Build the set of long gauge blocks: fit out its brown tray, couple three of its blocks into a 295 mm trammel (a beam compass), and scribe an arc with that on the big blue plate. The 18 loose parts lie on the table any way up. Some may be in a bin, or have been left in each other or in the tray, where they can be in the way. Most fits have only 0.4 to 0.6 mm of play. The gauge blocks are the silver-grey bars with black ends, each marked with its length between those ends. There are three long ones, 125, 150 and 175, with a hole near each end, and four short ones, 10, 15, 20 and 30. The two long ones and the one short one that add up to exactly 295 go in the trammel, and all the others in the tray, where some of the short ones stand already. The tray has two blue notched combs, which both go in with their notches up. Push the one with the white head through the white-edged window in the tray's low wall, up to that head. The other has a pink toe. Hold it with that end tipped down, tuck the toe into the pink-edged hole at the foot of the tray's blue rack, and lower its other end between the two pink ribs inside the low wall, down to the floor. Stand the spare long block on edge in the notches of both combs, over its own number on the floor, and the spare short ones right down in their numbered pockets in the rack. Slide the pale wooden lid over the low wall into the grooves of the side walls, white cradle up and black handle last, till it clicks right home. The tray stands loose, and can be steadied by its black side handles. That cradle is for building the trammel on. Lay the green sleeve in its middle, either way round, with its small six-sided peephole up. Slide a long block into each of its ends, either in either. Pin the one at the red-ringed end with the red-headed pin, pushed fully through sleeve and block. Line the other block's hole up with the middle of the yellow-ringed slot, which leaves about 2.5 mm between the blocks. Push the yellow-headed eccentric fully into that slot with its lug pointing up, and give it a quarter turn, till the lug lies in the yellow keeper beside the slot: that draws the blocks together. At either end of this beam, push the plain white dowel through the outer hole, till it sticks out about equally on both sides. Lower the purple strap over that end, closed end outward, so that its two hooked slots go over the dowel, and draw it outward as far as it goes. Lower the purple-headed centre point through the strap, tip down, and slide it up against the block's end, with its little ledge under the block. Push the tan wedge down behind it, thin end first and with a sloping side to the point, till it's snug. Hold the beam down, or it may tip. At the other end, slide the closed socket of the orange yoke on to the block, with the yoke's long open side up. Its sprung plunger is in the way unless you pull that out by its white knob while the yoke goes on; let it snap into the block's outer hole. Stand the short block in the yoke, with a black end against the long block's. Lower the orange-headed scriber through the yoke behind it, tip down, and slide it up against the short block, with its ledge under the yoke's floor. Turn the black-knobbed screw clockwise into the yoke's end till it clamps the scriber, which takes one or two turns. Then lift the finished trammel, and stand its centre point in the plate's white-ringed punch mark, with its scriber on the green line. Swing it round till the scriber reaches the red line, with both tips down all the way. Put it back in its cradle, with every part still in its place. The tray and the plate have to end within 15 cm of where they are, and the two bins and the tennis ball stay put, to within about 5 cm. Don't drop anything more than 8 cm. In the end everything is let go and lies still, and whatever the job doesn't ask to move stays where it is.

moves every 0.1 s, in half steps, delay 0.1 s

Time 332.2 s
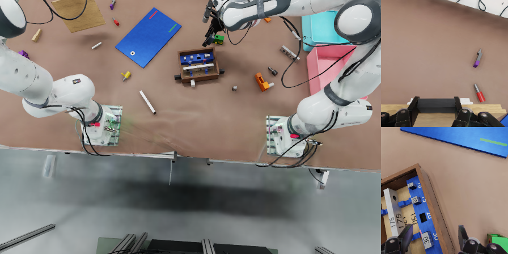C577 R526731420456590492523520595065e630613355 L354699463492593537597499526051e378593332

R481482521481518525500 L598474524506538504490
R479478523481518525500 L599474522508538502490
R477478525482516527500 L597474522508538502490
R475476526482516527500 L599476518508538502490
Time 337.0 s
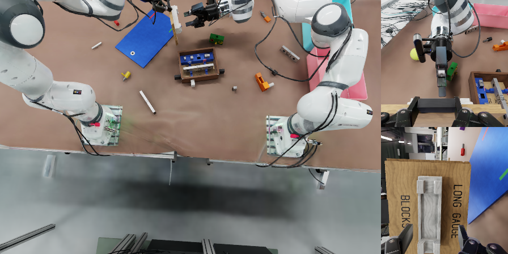C577 R497719443403511479511599503065e640660382 L481693442575565515520500402051e391595337

R497476510500502506500 L492504494
R498482506 L494506494
R502490504 L496506494
R504498500 L500504496
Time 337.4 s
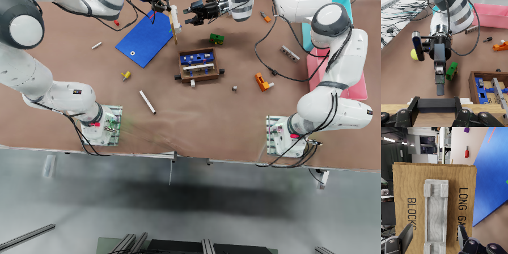C577 R496716444402509480509600503065e640660382 L480693442575565515520500402051e391595337

R504502498
R504502498
R502502496
R500500496
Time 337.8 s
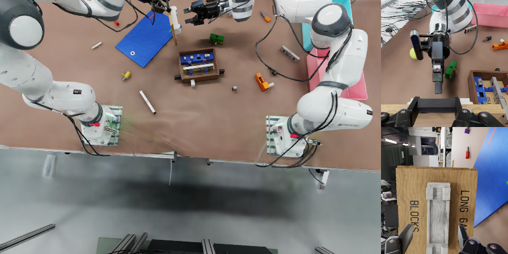C577 R496716445402509481508600502065e640661382 L480693441575565515520500402051e391595336

R500500494
R500500494
R500502496
R502502496
R502502496
R485502489500502498500
R467502482496504498500
R455504481
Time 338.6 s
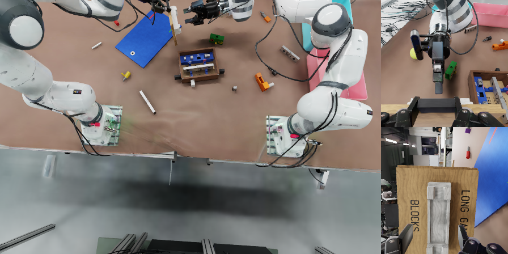C577 R496716444402508481508600503065e640661382 L480693441575565515520500402051e391595336

R447504483
R457504491
R462504498
R468502506
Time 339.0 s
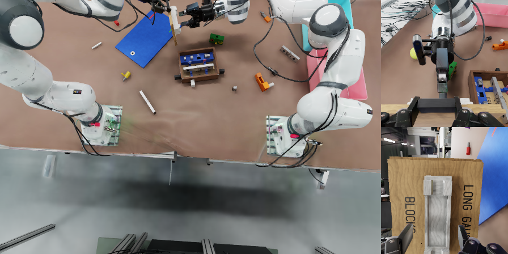C577 R490716440402509480509600502065e637661382 L480693441575565515520500402051e391595336

R471500512498506502500
R473498516498506502500
R471498516498506502500
R471500514498506502500
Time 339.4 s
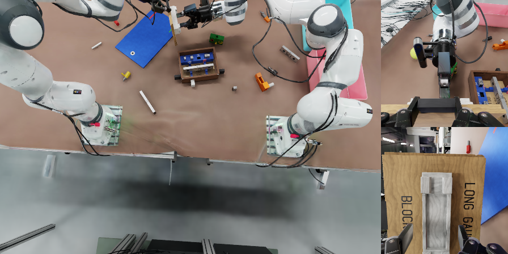C577 R487717439402510480509600502065e635661382 L480693442574565515520500402051e391595336

R469500514498506502500
R469500514498504502500
R475500516498504502500
R481500517498504502500
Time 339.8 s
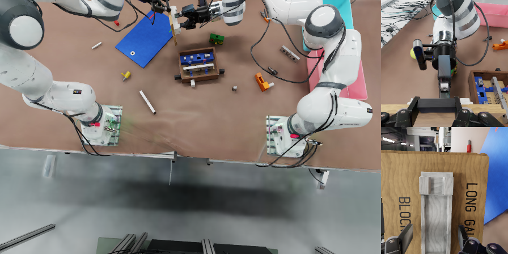C577 R485717438402510480509600502065e634662382 L480693442574565515520500402051e391595336

R487500517496504502500
R489500517496504502500
R491500517
R489498515
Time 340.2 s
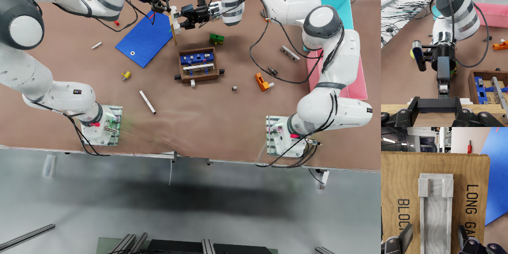C577 R484717439402509481509600502065e633663382 L480693442574565515520500402051e391595336

R491498513
R492500506
R496500504
R500502500
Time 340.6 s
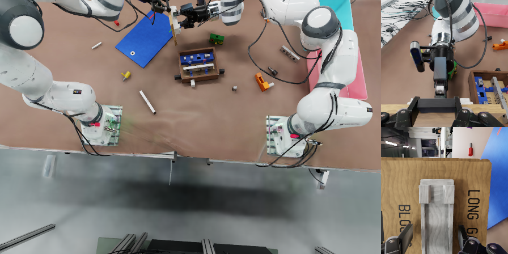C577 R483717440402508482508600501065e631664382 L480693442574565515520500402051e391595336

hold
R504502498
hold
hold
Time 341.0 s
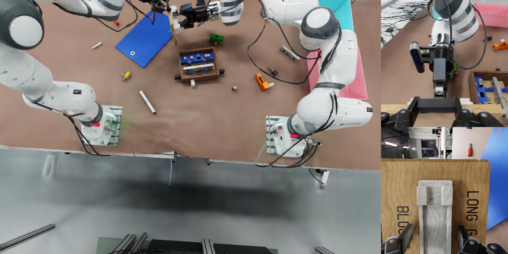C577 R482717441402508483508600501065e631664382 L480693442574565515520500402051e391595336

hold
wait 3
R502498498500500498460
R502498500502500498460
R502498500502500498460
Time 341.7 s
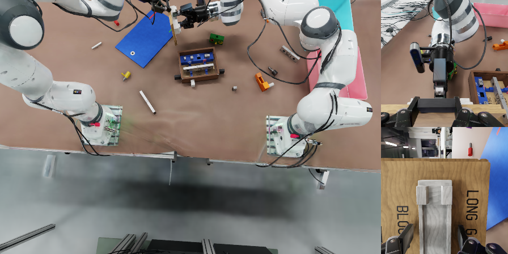C577 R482717441402508482508600500056e631664382 L480693442574565515520500402051e391595336

R502498500502500498460
R502500500502500498460
R502500498502500498460
R502500498500500500460
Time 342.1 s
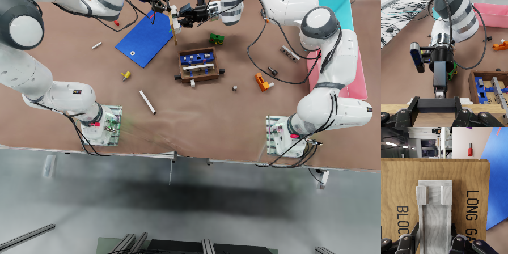C577 R482717441402508482508600500040e631664382 L480693442575565516520500402051e391595336

hold
L500504498
L498504498
L500504498
L498504498
L498504498
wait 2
L498502498500500500523
L498500498500500500523
L498500498500500500523
